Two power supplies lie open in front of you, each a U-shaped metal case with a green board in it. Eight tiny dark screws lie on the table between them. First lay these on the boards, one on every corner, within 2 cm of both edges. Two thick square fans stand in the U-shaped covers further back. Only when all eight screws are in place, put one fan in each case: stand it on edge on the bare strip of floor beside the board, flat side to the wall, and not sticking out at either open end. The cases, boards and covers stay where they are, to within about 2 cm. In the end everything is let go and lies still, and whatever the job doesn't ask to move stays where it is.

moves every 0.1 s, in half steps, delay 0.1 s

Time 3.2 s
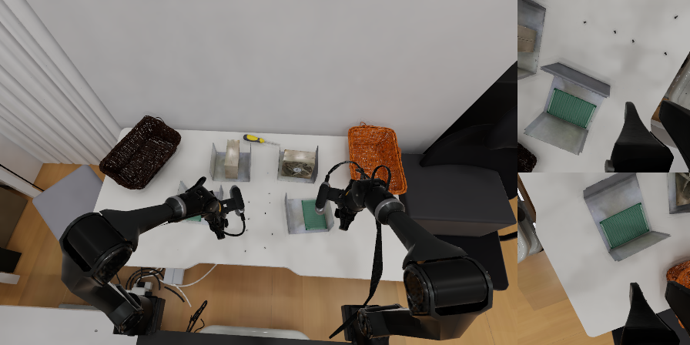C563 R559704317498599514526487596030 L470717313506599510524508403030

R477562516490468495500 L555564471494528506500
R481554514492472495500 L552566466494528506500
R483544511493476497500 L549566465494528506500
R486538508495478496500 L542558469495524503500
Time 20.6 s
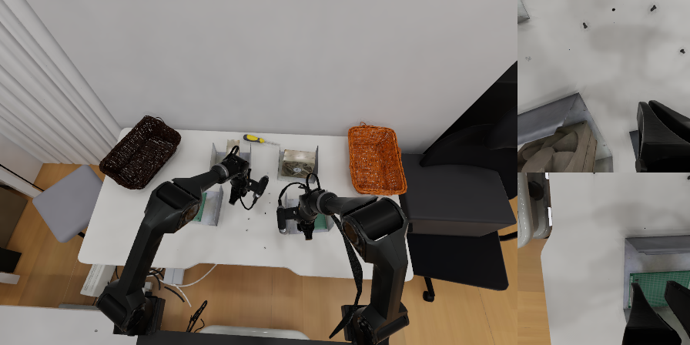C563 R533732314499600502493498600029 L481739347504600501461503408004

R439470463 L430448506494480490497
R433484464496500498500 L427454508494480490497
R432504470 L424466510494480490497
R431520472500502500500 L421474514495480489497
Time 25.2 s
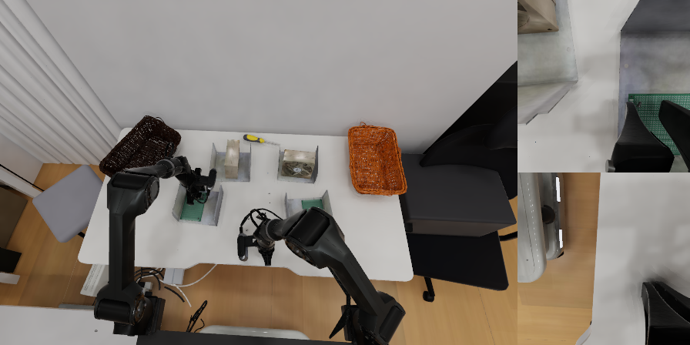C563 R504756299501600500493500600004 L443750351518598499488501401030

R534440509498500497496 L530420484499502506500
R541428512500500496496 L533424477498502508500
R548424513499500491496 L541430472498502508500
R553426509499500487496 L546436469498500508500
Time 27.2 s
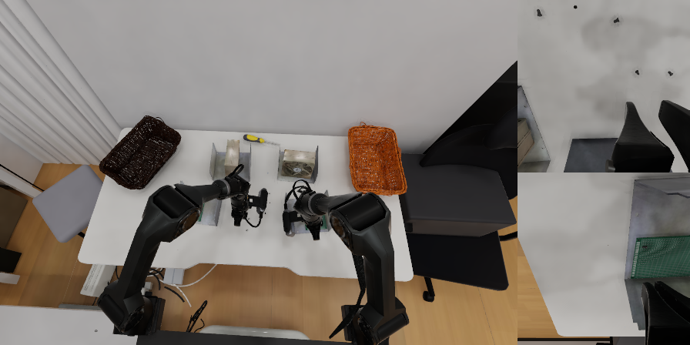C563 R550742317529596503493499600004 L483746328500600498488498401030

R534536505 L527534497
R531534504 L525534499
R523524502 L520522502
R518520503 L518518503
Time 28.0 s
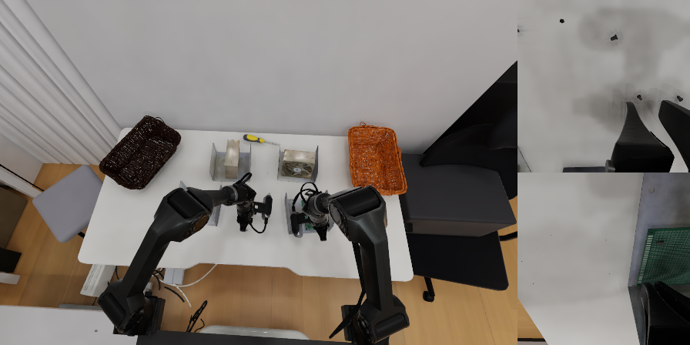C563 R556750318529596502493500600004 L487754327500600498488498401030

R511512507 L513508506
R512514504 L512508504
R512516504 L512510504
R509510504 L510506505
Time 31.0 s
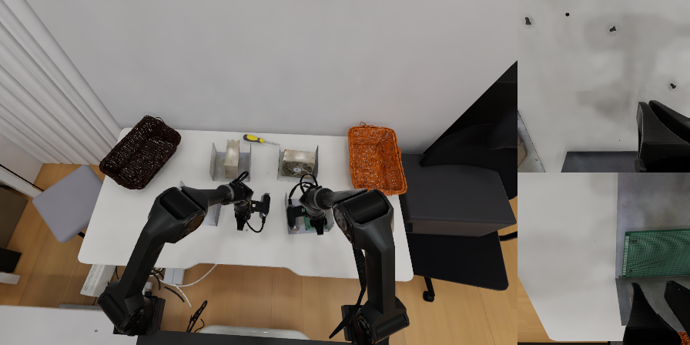C563 R549739322525597502493499600028 L483746328500600500489500401004

R430440513498500515500 L431430503501500516496
R424444514498500515500 L428434502502500518496
R419456513498498515500 L422440504502498518496
R416464512496498517500 L418446504502498518496
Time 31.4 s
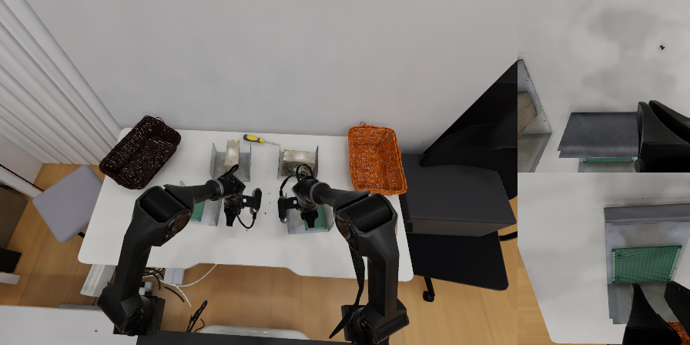C563 R538731325517599502494500600028 L473736328492600501487500401004

R414476513497498518500 L411456504502498518496
R413486512497498518500 L408464503501498521496
R415504511496498517500 L406480504503498520496
R415518508495498515500 L405492507502498518496
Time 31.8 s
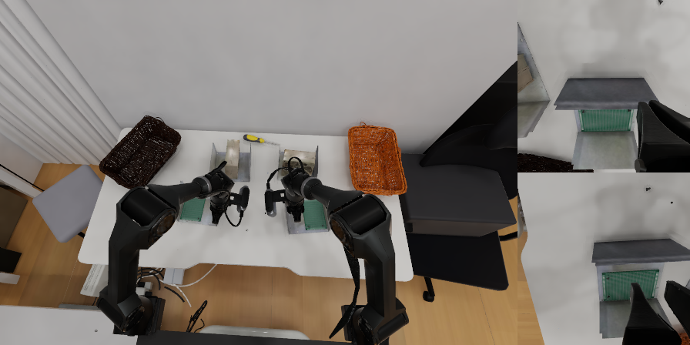C563 R525729329507600502493498600028 L460731328483599502487500401004

R418530509496498512500 L405506507503498517496
R421538509497498511500 L409518509504500514496
R430546508498500508500 L416528510505500511496
R434552508498500508500 L423536513505500511496
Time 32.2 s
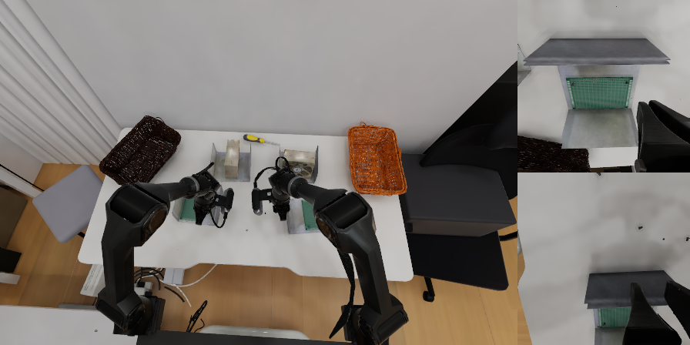C563 R514736331503600500492500600028 L445733328475597502487499401004

R446550508 L428546509503500508496
R455546507 L430556506
R462540507 L443552503
R466536507 L455544504
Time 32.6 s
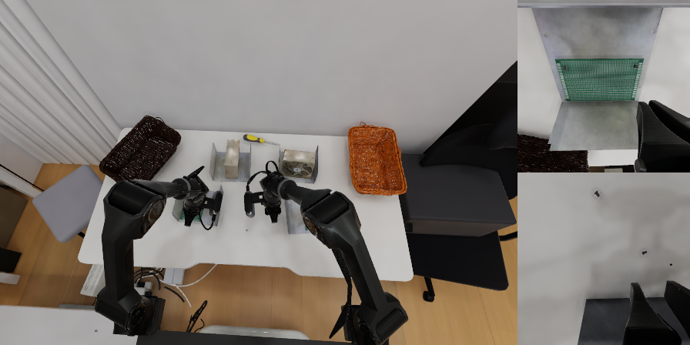C563 R509745332502600499492501600028 L435741329473596503487499401004

R470536505 L464538503
R473534503 L468538501
R478522502 L477526500
R480516503 L478524499
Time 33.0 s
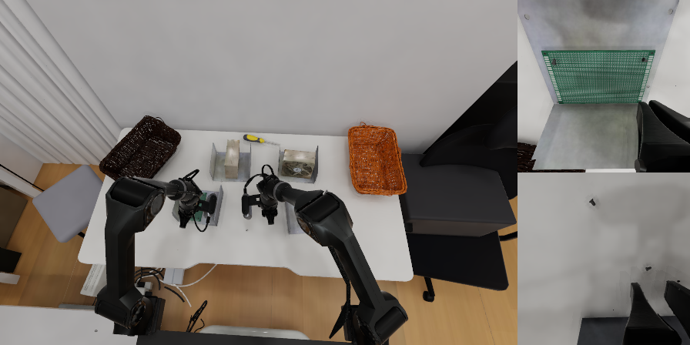C563 R507751332502600499492501600028 L431747329473596503487500401004

R480512503 L479524501
R480512503 L480524498
R482510502 L483520499
R484508501 L485518498
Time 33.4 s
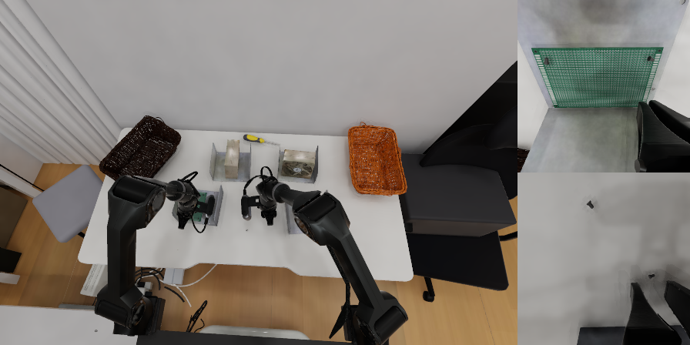C563 R506754332502600499492501600028 L429750329473596504487500401004

R484506501 L486518500
R484506501 L486518500
R483506503 L486520500
R482504502 L487514501
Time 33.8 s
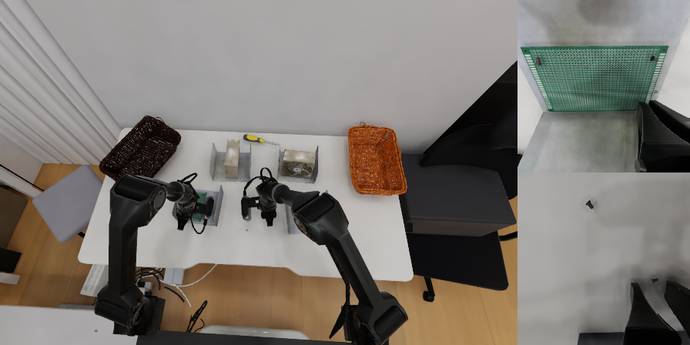C563 R506756332502600499493501600028 L427753329473596503487500401004

R484500501 L489508502
R484496501 L492504503
R484496501 L494504501
R486496500 L494502501
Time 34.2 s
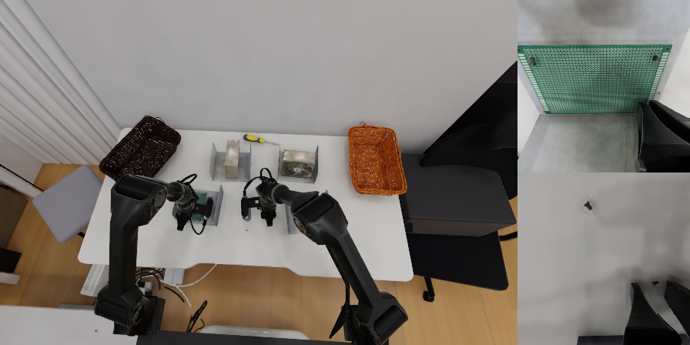C563 R506756332501600499493501600028 L427754329473596503487500401004

R486496500 L495502503
R487496501
R492498503
R496498500
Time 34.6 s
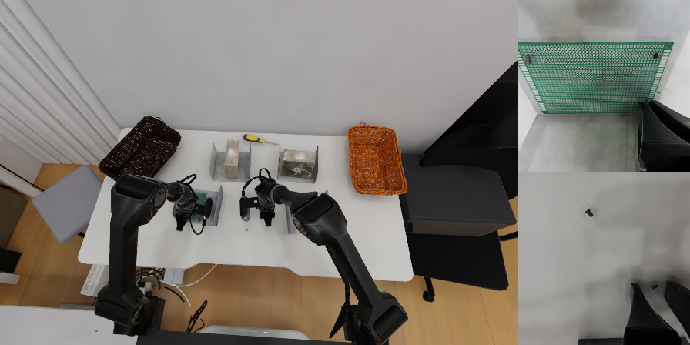C563 R504756332500600500492500600028 L426754329472596503487499401004

hold
hold
hold
hold
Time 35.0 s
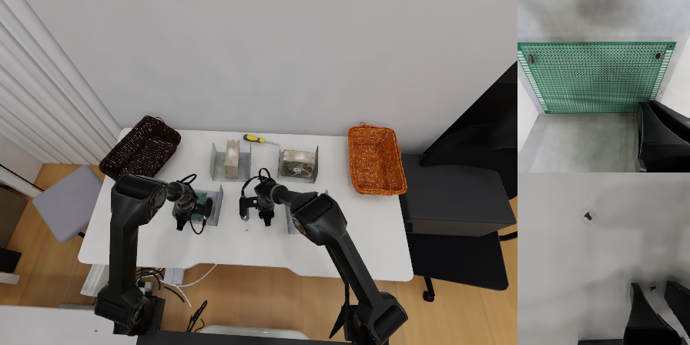C563 R504756332500600500493500600028 L426754329473596503487500401004

hold
R502500499500500500471 L499500498500500500526
R500500500500500500471 L499500498500500500526
R502500499500500500486 L499500498500498500517
hold
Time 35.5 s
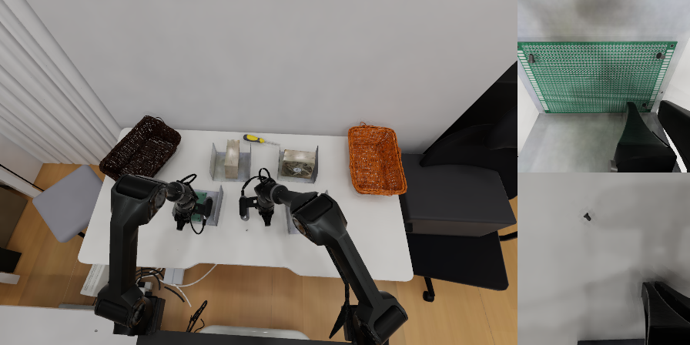C563 R504756332500600500493500600004 L426754329473596503487500401029

hold
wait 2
L507478496
L513454494498502501500
R507480500 L522432491499502498500
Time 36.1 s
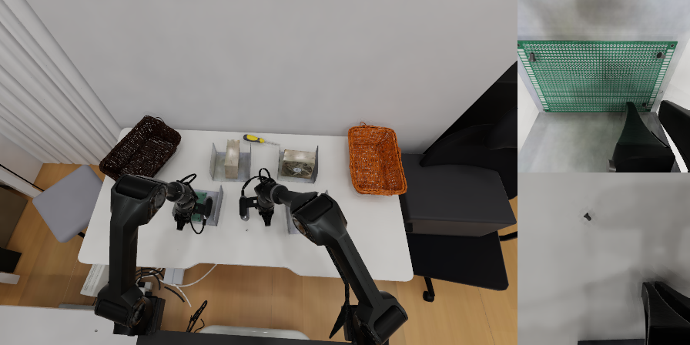C563 R504756332500600500493500600004 L426752330473596503489500401029

R514460500499500498496 L532420487
R521436503500500496496 L546422483497502495500
R522420510501500494496 L554426481497502492500
R531416511504500491496 L563434477495502489500
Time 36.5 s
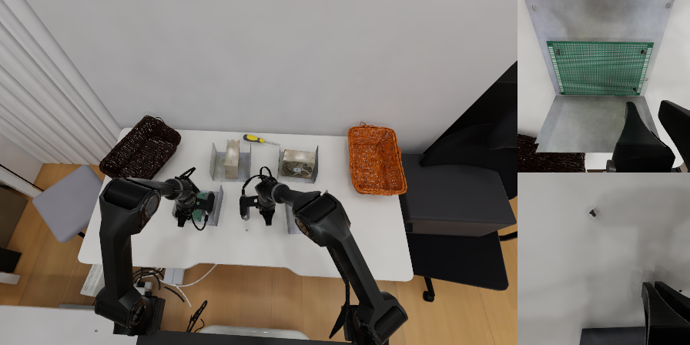C563 R505748332500600500493500600004 L432740329475597504489501401029

R541420512504500488496 L571440477497502488500
R551426513504500483496 L577450476496502486500
R558428513504500483496 L583456479498502485500
R568438514503500482496 L588464483498502485500
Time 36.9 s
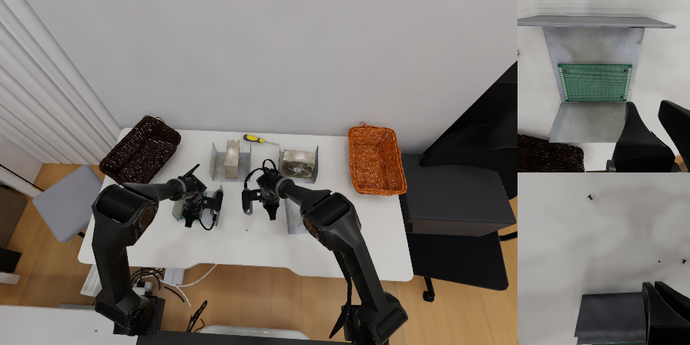C563 R510736333506600502492498600004 L443732325482598502489500401029

R574446517504500481496 L593470482498502485500
R583462519504500481496 L593482482498502482500
R588476523506500482496 L594490481498502482500
R589492522506500482496 L594500481499502484500
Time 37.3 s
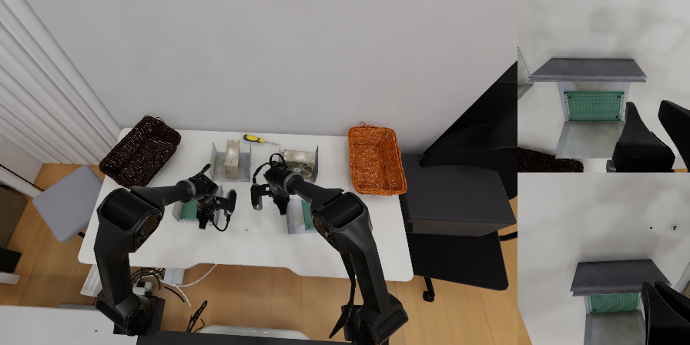C563 R522730336514599505492497600004 L457730323490599501489500401029

R589504522506500482496 L595510483499502484500
R584516525507500484496 L592524481499502487500
R580522526508500486496 L588532483499500487500
R575532526508498486496 L585540485500500488500
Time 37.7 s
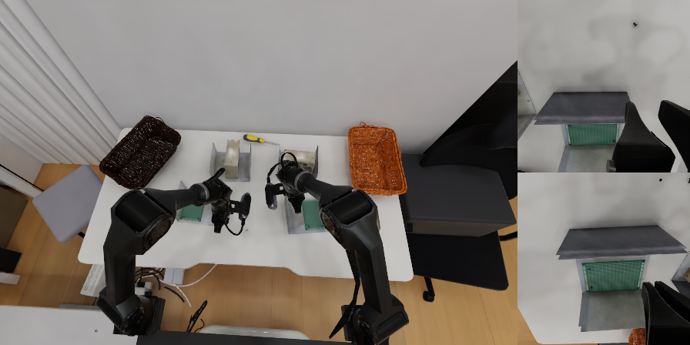C563 R535732338523597506492496600004 L470733320496600499487499401029

R573542523506498487496 L581546487501500490500
R569552520504498491496 L569552490501500494500
R567554520501498494496 L560552491
R556546517 L547548492
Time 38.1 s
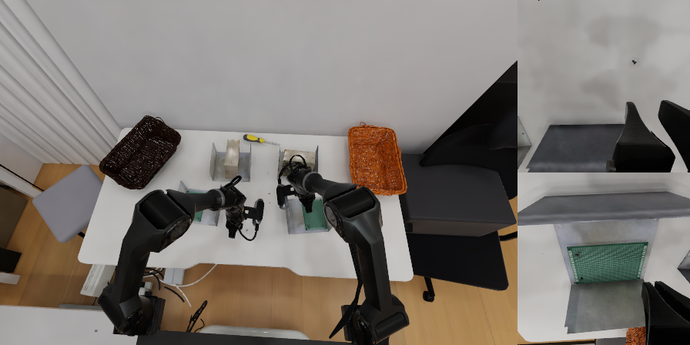C563 R546739341528596508492494599004 L480742318498600499488498401029

R544540515 L537542496
R536536513 L532540499
R532534510 L528536499
R524524509 L522524501
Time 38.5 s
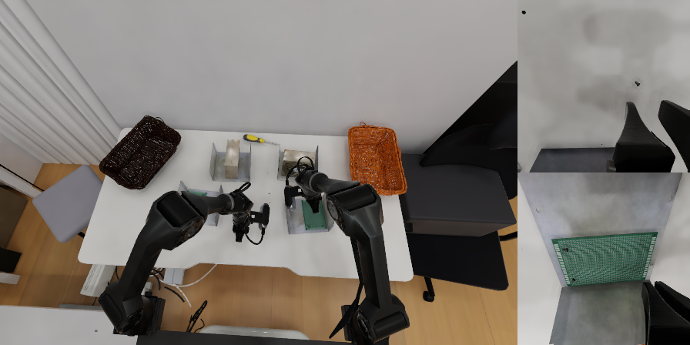C563 R552745342528596508492494600004 L484750317498600498488498401029

R521522508 L519520500
R520522509 L518518503504502495500
R520522509 L517518501504502495500
R518518510 L517512501
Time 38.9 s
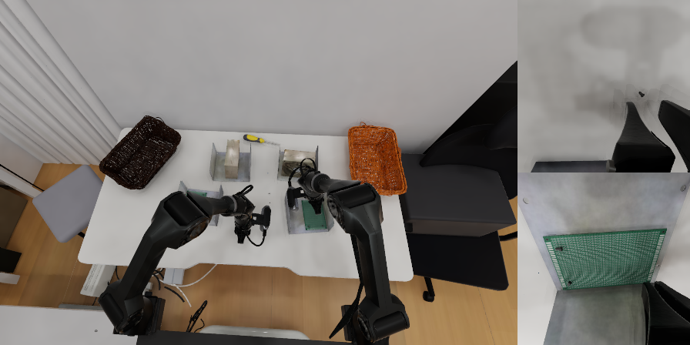C563 R554749342528596508492494600004 L485753317498600499489499401029

R516516511 L514510500
R515516512 L514508500
R513516513 L514510500
R513516513 L515510502
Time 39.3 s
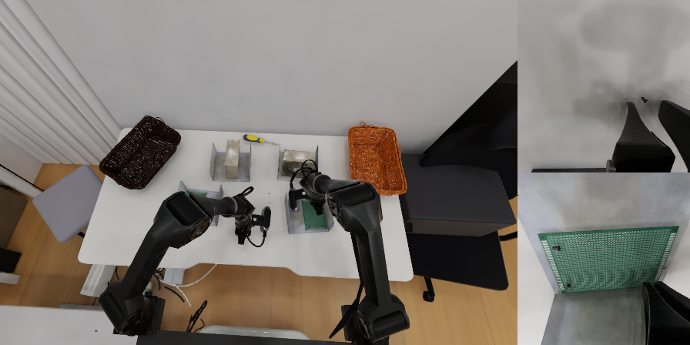C563 R556752342528596507492495600004 L485755316499600499489499401029

R511510514 L515506502
R508504514 L514500500
R506502513 L513498502
R506500513 L512498500
